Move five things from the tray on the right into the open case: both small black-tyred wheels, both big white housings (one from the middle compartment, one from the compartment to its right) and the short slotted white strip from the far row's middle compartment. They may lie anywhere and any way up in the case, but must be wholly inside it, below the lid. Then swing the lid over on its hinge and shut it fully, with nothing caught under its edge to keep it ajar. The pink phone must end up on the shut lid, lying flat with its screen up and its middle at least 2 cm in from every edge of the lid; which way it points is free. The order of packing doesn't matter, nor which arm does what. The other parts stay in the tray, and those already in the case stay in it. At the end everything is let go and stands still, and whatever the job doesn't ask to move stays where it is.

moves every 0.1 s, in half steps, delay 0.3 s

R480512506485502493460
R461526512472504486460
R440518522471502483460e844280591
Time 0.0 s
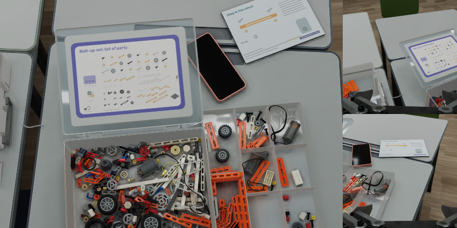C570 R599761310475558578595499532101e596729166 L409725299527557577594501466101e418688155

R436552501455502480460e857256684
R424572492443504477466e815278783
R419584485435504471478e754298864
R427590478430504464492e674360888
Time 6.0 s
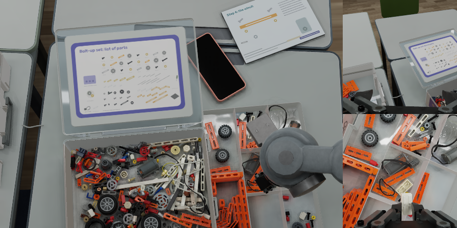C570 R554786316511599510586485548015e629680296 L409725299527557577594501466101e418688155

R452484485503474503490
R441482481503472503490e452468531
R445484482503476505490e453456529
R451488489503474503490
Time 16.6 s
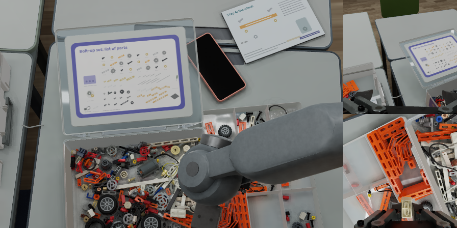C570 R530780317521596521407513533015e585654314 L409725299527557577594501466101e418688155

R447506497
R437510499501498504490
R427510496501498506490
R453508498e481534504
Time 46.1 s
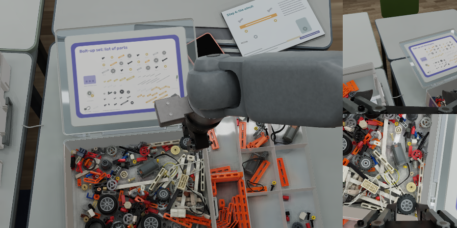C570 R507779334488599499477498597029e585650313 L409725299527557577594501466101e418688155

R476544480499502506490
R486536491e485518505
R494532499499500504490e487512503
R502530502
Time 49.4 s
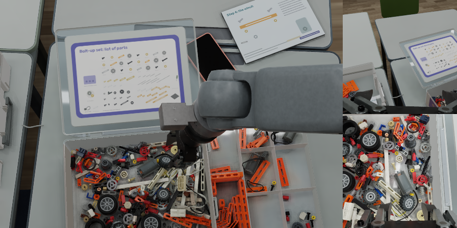C570 R499782330467594495494503600046e593657313 L409725299527557577594501466101e418688155

R536496532494516511500
R534498534494516511500
R537492537489522520500
R537496537493518515500
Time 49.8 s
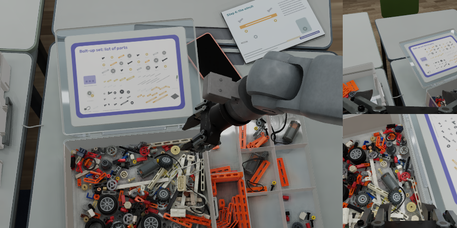C570 R507778337451587495511512599046e608658308 L409725299527557577594501466101e418688155

R536498532491518512500
R539492539488522518500
R537498537493518513500
R528496539493518515500e533534481
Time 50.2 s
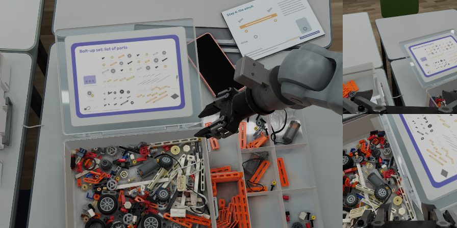C570 R514777343442581496522520596046e617662305 L409725299527557577594501466101e418688155

R525490544487522522500e535544479
R533494564487530524500
R520494566487530522500
R506492567487528522500
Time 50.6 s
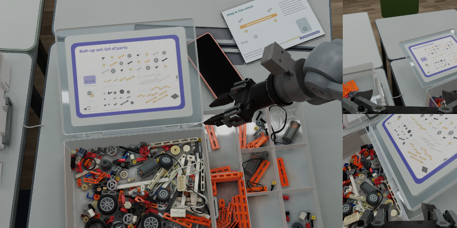C570 R520776351432574499532530590046e623667301 L409725299527557577594501466101e418688155

R499492569489528524500
R489492571489528524500e494556501
R480494571487528522500e489558504
R482494545491516514500
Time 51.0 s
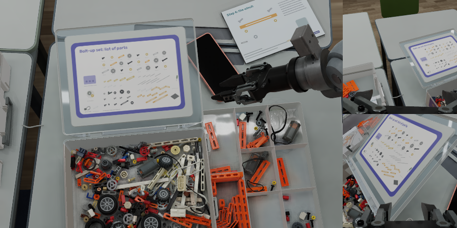C570 R524775364422562508543544578046e626676299 L409725299527557577594501466101e418688155

R483496539493514513500
R482492545493518515500
R482496545493516513500
R490496527496510507500
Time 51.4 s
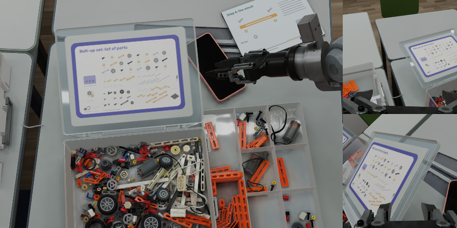C570 R521774375416552517548556567046e624685300 L409725299527557577594501466101e418688155

R491496523496508507500
R489494522496508509500
R487496522496508507500
R490494518497508505500
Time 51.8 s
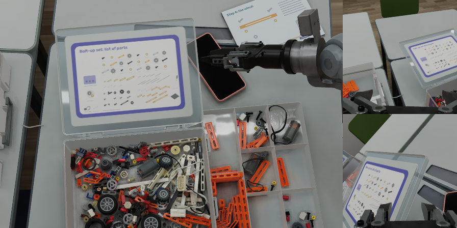C570 R518773382415547523550562560046e622689301 L409725299527557577594501466101e418688155

R490494516497506505500e497518497
R493496513497504505500e497518497
R493498513499504506500
R493496513499504504500
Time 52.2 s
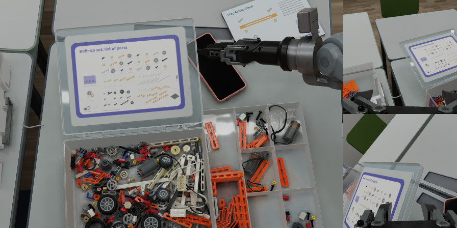C570 R517773386414544527551566556046e620691301 L409725299527557577594501466101e418688155

R492494510499504504500
R494494509
R495496505
R495494503
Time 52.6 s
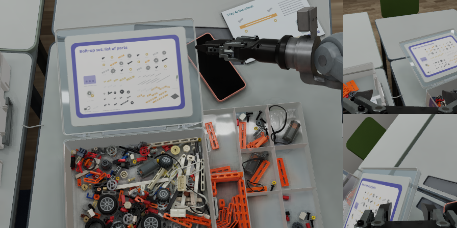C570 R516773388414542529550568553046e620694301 L409725299527557577594501466101e418688155

R496494501
R496494501
R496494501
R496494501
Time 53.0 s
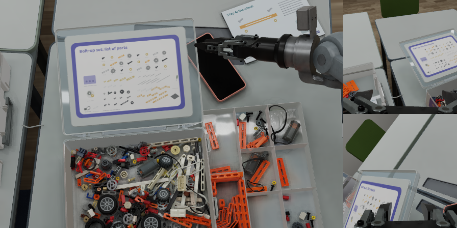C570 R516773389414541529551568553046e619694301 L409725299527557577594501466101e418688155

R498496500
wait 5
R480508506
R463516512498500502500
R450524514
R456526515500498500500
R472496506511492496500
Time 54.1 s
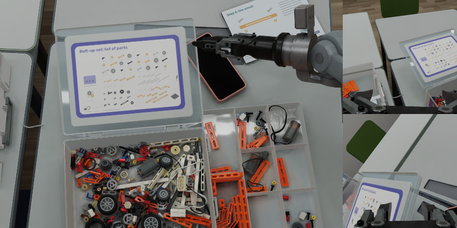C570 R513773390413541529550569553046e617695302 L409725299527557577594501466101e418688155

R489468495520488492500
R499440485526484491500e530472492
R501432478530480492500e537468488
R501428469532480495500
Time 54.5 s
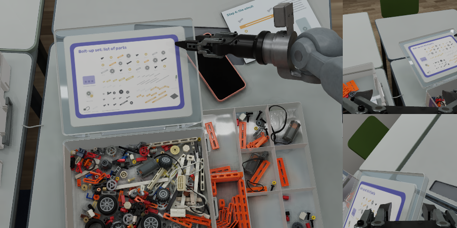C570 R505774391413541527549566557046e611697305 L409725299527557577594501466101e418688155

R500428463534478493500
R502432453532478493500
R503434447532478493500
R505440438532478493486e550472468
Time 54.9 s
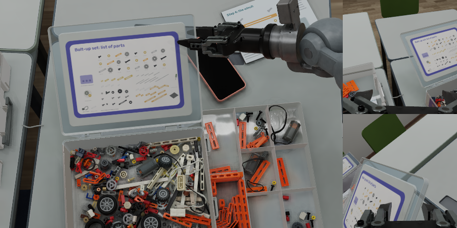C570 R506762387412541525544548576046e618690303 L409725299527557577594501466101e418688155

R507442432532478493486e551478462
R505448429529480496490
R503456429528480496500
R504470444519484496500
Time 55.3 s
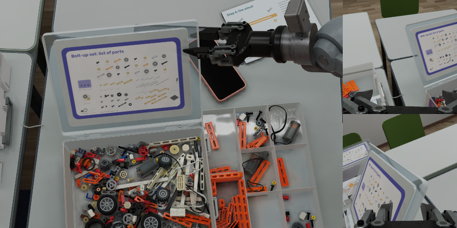C570 R508750377412542521533525591039e627682298 L409725299527557577594501466101e418688155

R504476442519486498500
R507480432523484497500
R506484436519486496500
R504488433521486496500e533508462
